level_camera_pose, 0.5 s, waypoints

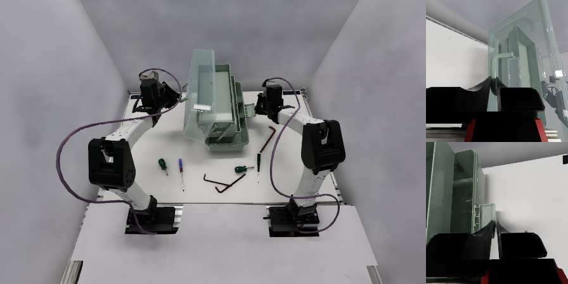R 216 731 635, -16 57 81, 98 21 4, 8. L -177 620 618, 27 36 89, 78 -63 2, 13. Camera 854, -2 86 51, 100 2 0
R554683409484557581598521504008 L456655404527536589578437502013

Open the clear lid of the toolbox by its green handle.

R554683409486559580598520503000 L456656404527538589579439502000
